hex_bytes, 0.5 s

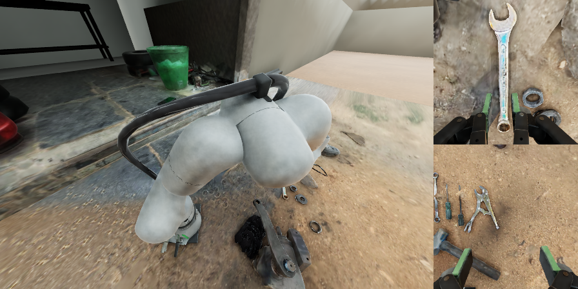R 151 311 -575, 46 89 0, 1 0 -100, 90. L 424 652 396, -1 100 0, 97 1 -26, 30. Camera 714, 0 69 73, 100 0 0

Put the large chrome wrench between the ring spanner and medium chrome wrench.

80080080080080080000B7A97F787D7F57F880AAC7
